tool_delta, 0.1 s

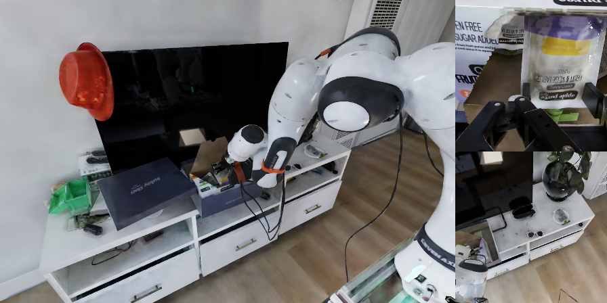R -21 591 783, -30 81 50, -85 1 -52, 58. Camera 1229, 0 53 85, 100 -1 0

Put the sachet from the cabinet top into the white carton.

R510509516497498501461
